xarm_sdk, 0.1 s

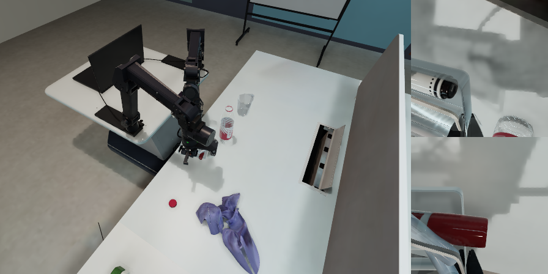R 366 -325 107, 1 0 -100, 31 -95 1, 3. L 303 -187 107, 29 -31 -91, -28 88 -39, 4. Camera 627 -660 792, -30 52 -80, 86 51 0
right.set_servo_cartesian([365.9, -324.8, 107.4, 179.6, -0.5, 18.2])
right.set_gripper_position(28)
left.set_servo_cartesian([302.6, -186.6, 107.3, -156.7, 9.4, -158.3])
left.set_gripper_position(42)

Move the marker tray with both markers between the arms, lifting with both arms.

right.set_servo_cartesian([367.2, -326.5, 99.4, 179.1, -0.3, 18.2])
right.set_gripper_position(0)
left.set_servo_cartesian([302.9, -186.5, 100.1, -156.5, 9.4, -158.2])
left.set_gripper_position(3)
